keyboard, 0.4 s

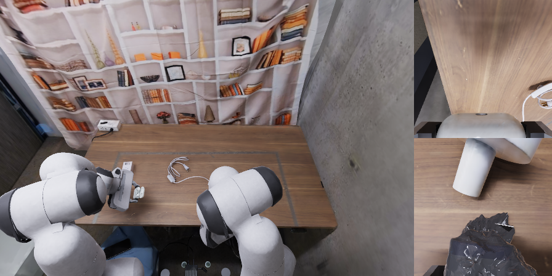R 60 1071 478, 1 97 26, 100 -1 -2, 43. L -343 986 531, 71 70 7, -9 0 100, 60. Camera 1141, 0 74 67, 100 0 0

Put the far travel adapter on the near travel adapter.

R> f4 x2 L> x3
